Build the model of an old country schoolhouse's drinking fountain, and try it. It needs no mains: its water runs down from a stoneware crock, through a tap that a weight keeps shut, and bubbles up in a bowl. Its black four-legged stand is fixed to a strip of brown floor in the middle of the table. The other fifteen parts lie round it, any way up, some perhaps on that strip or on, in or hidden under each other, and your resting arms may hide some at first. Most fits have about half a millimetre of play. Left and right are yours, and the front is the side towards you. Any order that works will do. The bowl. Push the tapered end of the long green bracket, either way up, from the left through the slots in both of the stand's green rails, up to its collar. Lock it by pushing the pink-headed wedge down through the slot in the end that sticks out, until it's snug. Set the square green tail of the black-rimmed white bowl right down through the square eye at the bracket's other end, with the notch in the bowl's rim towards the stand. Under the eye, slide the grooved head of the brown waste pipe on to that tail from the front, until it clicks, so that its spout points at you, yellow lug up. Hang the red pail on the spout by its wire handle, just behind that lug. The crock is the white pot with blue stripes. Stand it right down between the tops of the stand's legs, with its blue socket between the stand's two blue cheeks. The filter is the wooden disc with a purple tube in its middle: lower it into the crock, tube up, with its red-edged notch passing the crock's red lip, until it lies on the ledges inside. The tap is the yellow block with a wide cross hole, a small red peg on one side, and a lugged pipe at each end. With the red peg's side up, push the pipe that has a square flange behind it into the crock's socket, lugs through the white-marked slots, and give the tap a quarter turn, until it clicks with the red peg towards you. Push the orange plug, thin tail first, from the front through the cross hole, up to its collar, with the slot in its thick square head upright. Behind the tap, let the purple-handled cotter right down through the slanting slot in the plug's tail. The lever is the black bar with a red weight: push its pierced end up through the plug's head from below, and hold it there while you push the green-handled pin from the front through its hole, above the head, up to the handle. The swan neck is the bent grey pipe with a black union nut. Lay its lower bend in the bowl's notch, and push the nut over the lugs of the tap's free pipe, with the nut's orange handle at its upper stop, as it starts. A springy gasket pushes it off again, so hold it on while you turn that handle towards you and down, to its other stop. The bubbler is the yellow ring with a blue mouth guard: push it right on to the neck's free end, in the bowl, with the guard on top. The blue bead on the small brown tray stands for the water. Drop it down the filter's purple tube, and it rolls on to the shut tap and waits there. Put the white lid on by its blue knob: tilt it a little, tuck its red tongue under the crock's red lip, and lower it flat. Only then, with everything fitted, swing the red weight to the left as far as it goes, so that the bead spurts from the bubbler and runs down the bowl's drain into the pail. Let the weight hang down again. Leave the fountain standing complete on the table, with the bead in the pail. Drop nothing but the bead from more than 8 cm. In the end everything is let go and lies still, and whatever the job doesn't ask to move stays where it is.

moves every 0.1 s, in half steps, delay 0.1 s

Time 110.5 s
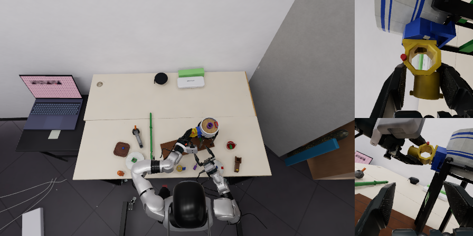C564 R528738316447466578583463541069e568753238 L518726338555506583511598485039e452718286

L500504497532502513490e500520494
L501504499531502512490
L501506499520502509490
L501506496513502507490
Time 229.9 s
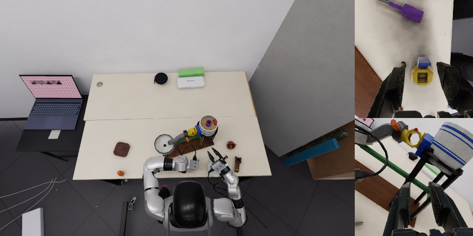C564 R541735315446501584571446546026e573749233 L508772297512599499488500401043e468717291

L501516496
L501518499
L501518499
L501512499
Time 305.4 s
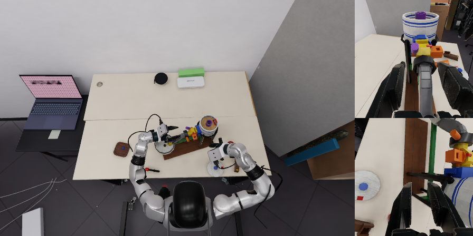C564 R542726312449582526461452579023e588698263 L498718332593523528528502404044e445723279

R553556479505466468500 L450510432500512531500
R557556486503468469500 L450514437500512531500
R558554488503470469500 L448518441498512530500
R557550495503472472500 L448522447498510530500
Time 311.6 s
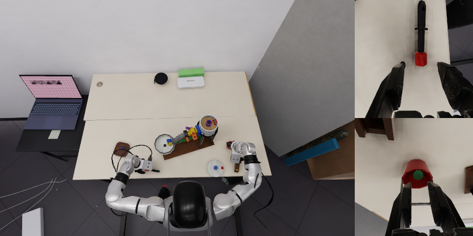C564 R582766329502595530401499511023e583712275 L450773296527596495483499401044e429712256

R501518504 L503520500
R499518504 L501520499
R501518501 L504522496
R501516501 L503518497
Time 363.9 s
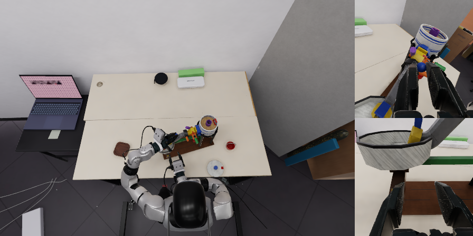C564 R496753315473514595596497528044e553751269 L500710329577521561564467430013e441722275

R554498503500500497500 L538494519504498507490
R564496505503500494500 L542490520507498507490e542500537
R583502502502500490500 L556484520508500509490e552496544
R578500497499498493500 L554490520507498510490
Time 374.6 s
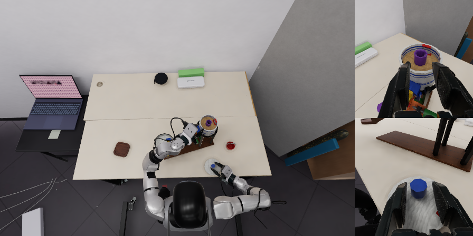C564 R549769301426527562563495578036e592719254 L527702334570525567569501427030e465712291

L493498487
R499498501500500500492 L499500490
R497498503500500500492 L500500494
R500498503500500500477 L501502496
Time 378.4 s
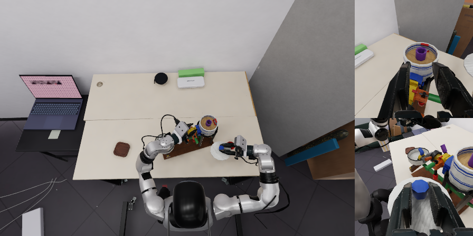C564 R548701309408534520526512596022e589697258 L520697333577526558560500420030e458709289

R500448540497506503490
R492444544500504506490
R495458555500512506490
R489470566500514506490
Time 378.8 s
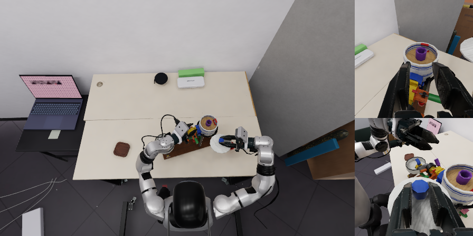C564 R546692316408532522527513595022e585696268 L520697333577526558560500420030e458709289

R485476562501512507490e468476536
R485490568504518507490e477486525
R481500572507522510490
R472504575510522510490
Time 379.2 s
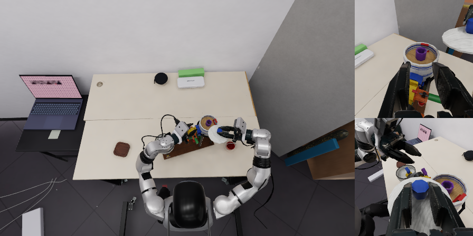C564 R543690328410528532537513592022e581694274 L520697333577526558560500420030e458709289

R480496551508514509490
R481494541511512509490
R483498537510512507490
R478502535510512507490
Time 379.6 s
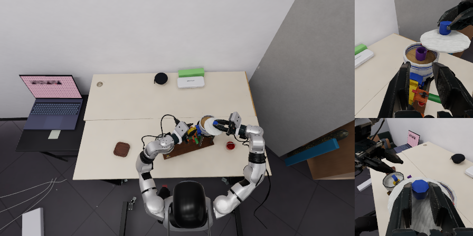C564 R541693337413524543546512588022e579696277 L520697333577526558560500420030e458709289

R477496528510508507490
R481492518508504506490
R483492514508502506490
R486494511507502504490
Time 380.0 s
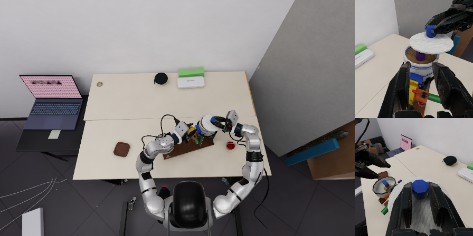C564 R539695342415520549551511585022e579698278 L520697333577526558560500420030e458709289

R486494511507502504490
R484492510508502503490
R483494511508502503490
R486492508507502504490
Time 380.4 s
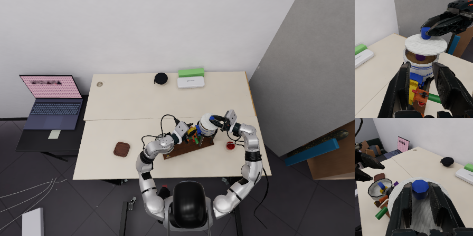C564 R538696344416519551554510584022e579699279 L520697333577526558560500420030e458709289

R486488503506500503490
R490484498506498503490
R490484496506496503490
R492484497506496503490
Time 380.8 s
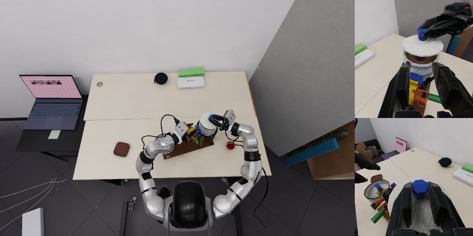C564 R538697345417519553555509583022e579700279 L520697333577526558560500420030e458709289

R492486497504496501490
R494490497
R496492499
R500494500
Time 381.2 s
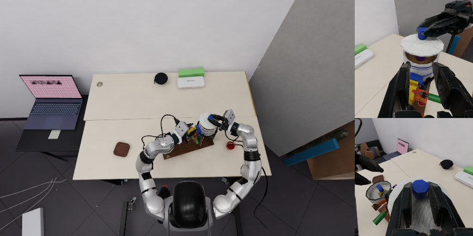C564 R537695344416517551553509584022e578700279 L520697333577526558560500420030e458709289

hold
hold
hold
hold
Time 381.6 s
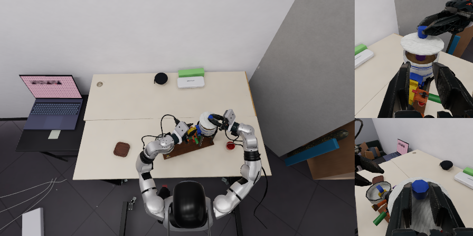C564 R537695344416517551553508584022e578700279 L520697333577526558560500420030e458709289

hold
R497508500
R497512500500500503490
R497514500
R497512497
R499512499503500503490
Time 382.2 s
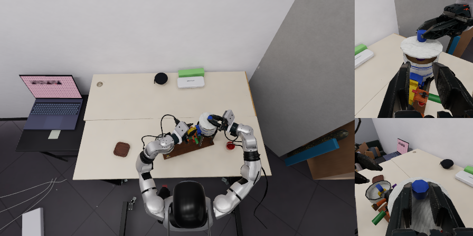C564 R536697345416517551553509584022e579701279 L520697333577526558560500420030e458709289

R499510499
hold
hold
hold
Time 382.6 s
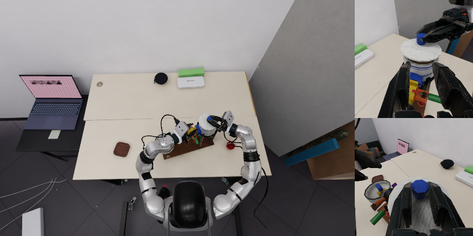C564 R536699345416516551553508584022e580702279 L520697333577526558560500420030e458709289

hold
hold
hold
hold
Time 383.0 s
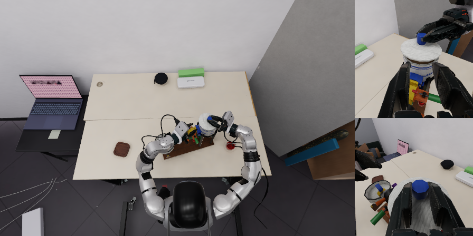C564 R536698344416515552553509584022e580703279 L520697333577526558560500420030e458709289

R503506500
R503512500
R503512500
R500510500
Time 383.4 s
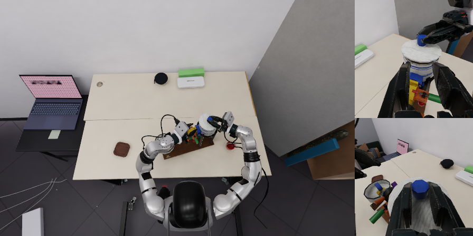C564 R537700344416516552553509584022e580703278 L520697333577526558560500420030e458709289

R500510500
R500510500
hold
hold
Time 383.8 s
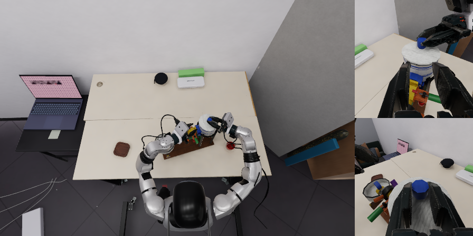C564 R537702344416515552553508584022e581704278 L520697333577526558560500420030e458709289

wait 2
R501504501
R503506503
R506506503500502497490
R508508503
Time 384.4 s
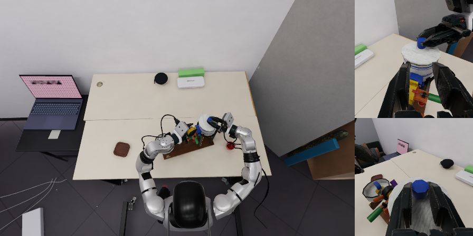C564 R537702344416515552553508584022e581704278 L520697333577526558560500420030e458709289

R507508504500502494490
R507508504501502493490
R506508503501502493490
R504508504500500494490
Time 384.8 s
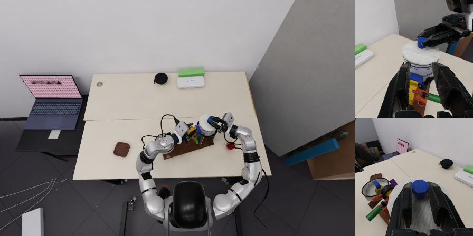C564 R537702345416515552553506584022e581704278 L520697333577526558560500420030e458709289

R504508504500502494490
R503508503499500493490
R501508501499502493490
R501508501499502493490
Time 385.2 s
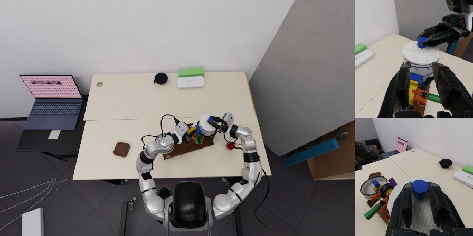C564 R537702345416517552553504585022e581704278 L520697333577526558560500420030e458709289

R500508500
R500508500500500494490
R500506500500500494490
R500508500501500493490
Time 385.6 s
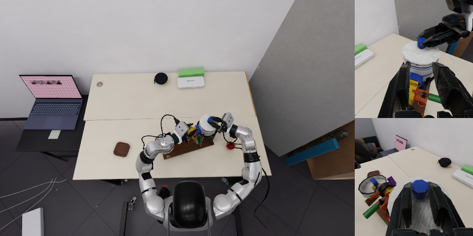C564 R537703345417519552554502584022e581704278 L520697333577526558560500420030e458709289

R500506500500500494490
R500506500500500494490
R500506500
R500506500
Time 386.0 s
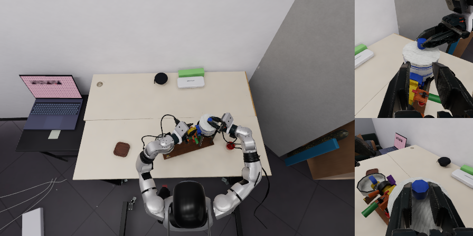C564 R537703345417520552553501584022e581704278 L520697333577526558560500420030e458709289

R500506500
R500504500
R500504500
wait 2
R500502500500500500514
R500500500
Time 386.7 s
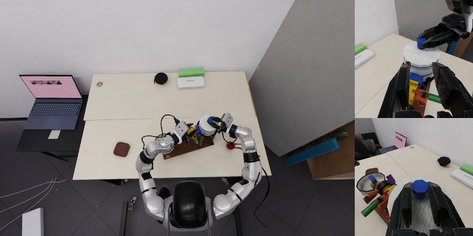C564 R537704345417522552554501584025e581704278 L520697333577526558560500420030e458709289

R500496500501500501519
R499488499504500504510
R499488499504498504505
R497486497
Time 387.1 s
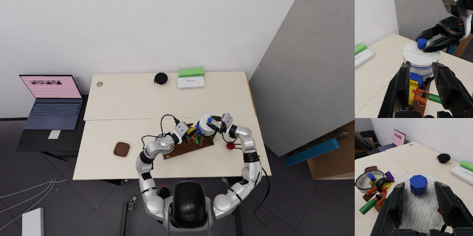C564 R538705345418522553554501584043e581704278 L520697333577526558560500420030e458709289

R507486493
R516486487
R528486481
R536488476
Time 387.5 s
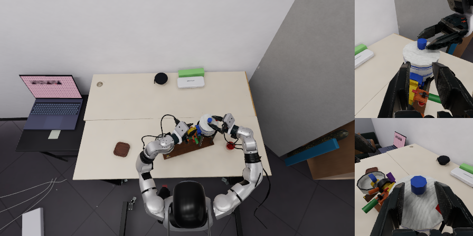C564 R541703343418521553554501584043e582703276 L520697333577526558560500420030e458709289

R531492475
R527492479
R530506482500502500539
R538520482500506500539
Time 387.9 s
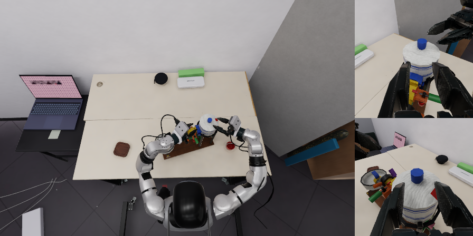C564 R546702340418521553555501584056e585703272 L520697333577526558560500420030e458709289

R548536478501508501525
R551540475503508503507
R548536475503510503500
R545534478503510503500
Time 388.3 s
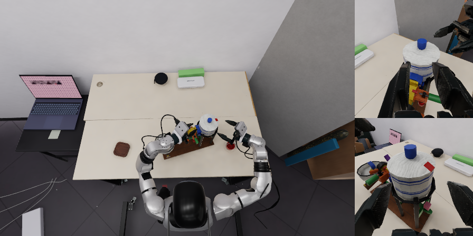C564 R556711336422522558560502580081e589705265 L520697333577526558560500420030e458709289

R545540478504510501500
R548546478504512501500
R550548479504512501500
R550550479504514501500
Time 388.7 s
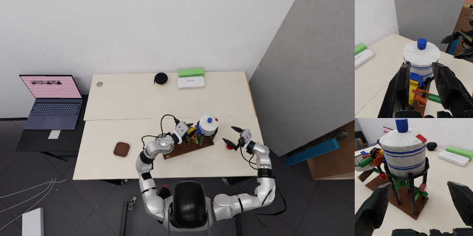C564 R565720332426522564566503575081e591705258 L520697333577526558560500420030e458709289

R548552481503514500500
R551554481501516499500
R550556482503518500500
R554558481501520499500
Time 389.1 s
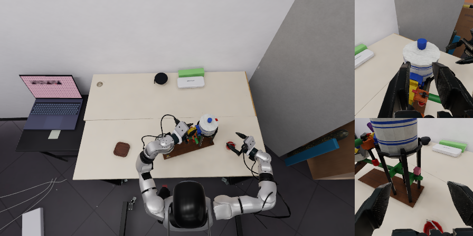C564 R573732327432522570572504569081e592707254 L520697333577526558560500420030e458709289

R554562481503522497500
R551566484501522496500
R547570482500522497500
R538574488499522496500
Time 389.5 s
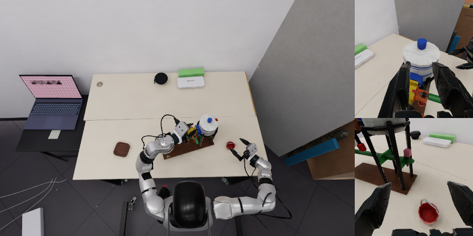C564 R579742325439521577579503561081e592711253 L520697333577526558560500420030e458709289

R528582492497522497500
R520584495496520496500
R513582496496518493500
R507572499494516491500
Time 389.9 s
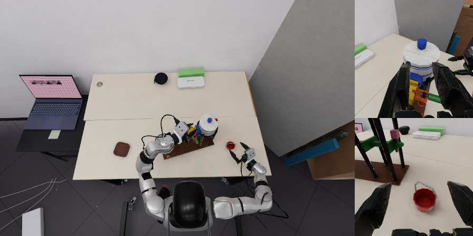C564 R582755325449521583586504551081e592718253 L520697333577526558560500420030e458709289

R503564497494514491500
R503552497494510494500
R501542496497508494500
R506532494496506496500
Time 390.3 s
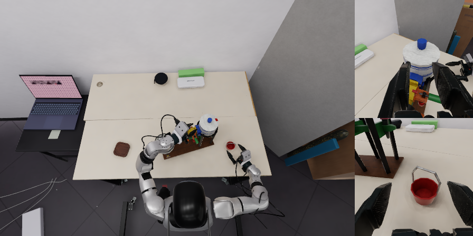C564 R580764326455522587589503545081e591724253 L520697333577526558560500420030e458709289

R506526492497504494500
R510526490494506494500
R509528489496506496500
R509528486496506496500
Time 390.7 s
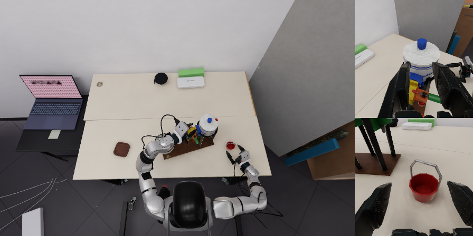C564 R581766326458523588591503542081e590726253 L520697333577526558560500420030e458709289

R507528487496506496500
R510528487494506494500
R507524487496502496500
R506518489494500497500
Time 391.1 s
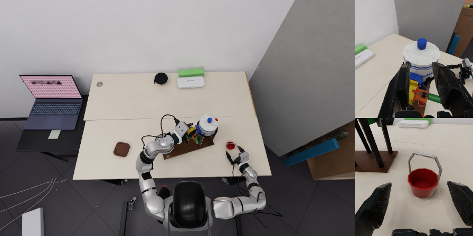C564 R581769326461523589592502539081e590727253 L520697333577526558560500420030e458709289

R506514489496500496500
R506512489494500497500
R506510489496500496500
R504510490494500497500
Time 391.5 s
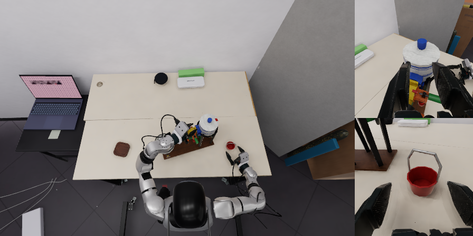C564 R582769325461523589592502539081e590728253 L520697333577526558560500420030e458709289

R503508492
R501506496
R500504497
hold
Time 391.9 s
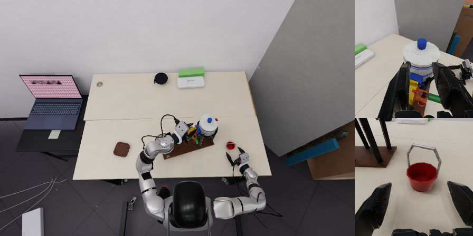C564 R582770324462525589592502539081e590727253 L520697333577526558560500420030e458709289

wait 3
R497502514499502499500
R494506528
R494504528499502499500
R495508524496504499500
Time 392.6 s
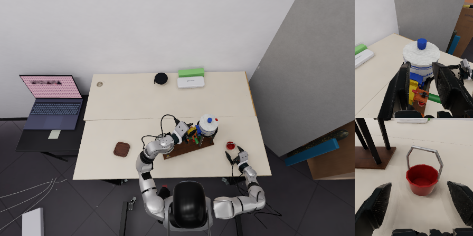C564 R581771328462526589592502539081e589728255 L520697333577526558560500420030e458709289

R497506523
R494504523
R493504518
R497504517
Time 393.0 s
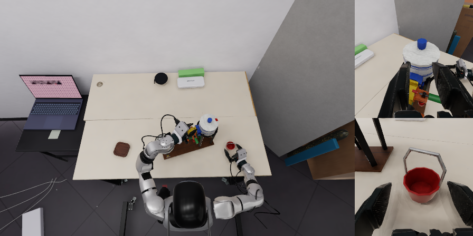C564 R580772331464528589593502537081e588729257 L520697333577526558560500420030e458709289

R496502518
R494504520
R493502515
R496500510
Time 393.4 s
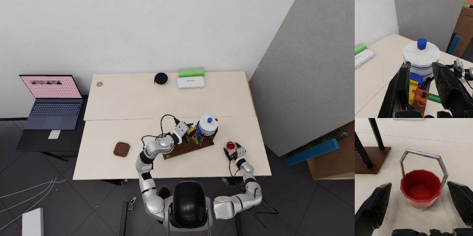C564 R580773333464528589593502537081e588730258 L520697333577526558560500420030e458709289

R497498506
R497496506501500501460
R497496506501500501460
R497496506501500501472
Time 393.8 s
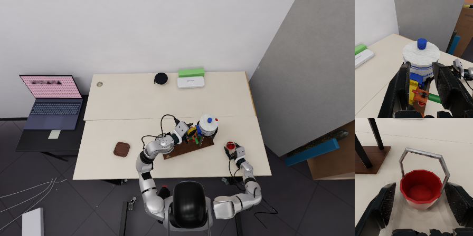C564 R580773333464528589593502537052e587730259 L520697333577526558560500420030e458709289

R499496504501500501489
R499498504500500500489
R500498503500500500489
hold
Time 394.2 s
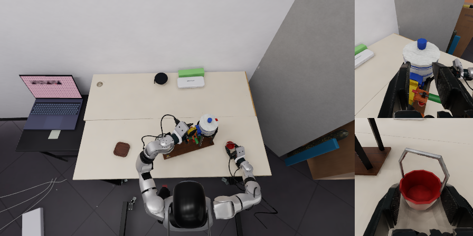C564 R579773334464528589593502537052e587730259 L520697333577526558560500420030e458709289

hold
hold
R500480500 L486510489499500501540
R500460500 L469520477496500504540
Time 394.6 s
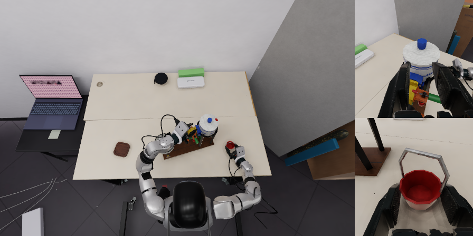C564 R580772334464529589593501537052e588729259 L519698333577526559561500421043e456710288

R493454496 L449530466496502504526
R486464494 L442532458496504504507
R487480496 L461520468
R469492483500494503490 L464520468499504501500
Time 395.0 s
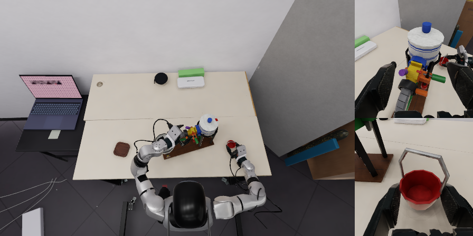C564 R578766333464529589593501538052e590724257 L509703328575530558561500421070e449713284

R451502467500490503490 L457528467496504501500e450514460
R433502457501486501490 L440538464e440518447
R421502454501486504490 L445530464497504500500
R442500467500490503490 L471516473
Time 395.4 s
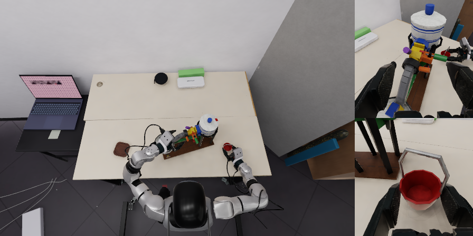C564 R570766327459529587591503542052e591722255 L500710322575534556560497420070e441716277

R442500467500490503490 L466514477500500500500
R437500464501488501490 L458524477497498500500
R447502468501490501490 L463522483
R444500468501490501490 L465520481499500501500
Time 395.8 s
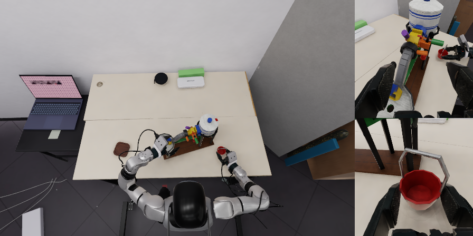C564 R560766322454528584588503547052e592721253 L494714318576535555560495420070e436720270

R435500465500490503490 L459526478e472510449
R420500458500486503490 L449538474497498506500e470512435
R420502458500488503490 L454532473500500506500
R418504460500488503490 L459528473500502506500
